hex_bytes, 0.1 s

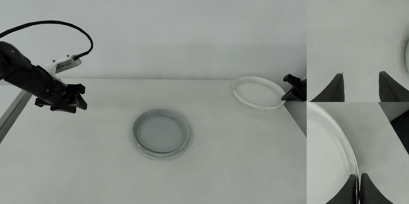R 480 450 493, -16 89 43, 80 37 -47, 2. L -211 398 385, 37 88 30, 92 -38 -2, 30. Camera 523, 1 70 72, 100 -2 0

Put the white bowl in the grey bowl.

8087F87FB800800800FFF800800800800800800A61
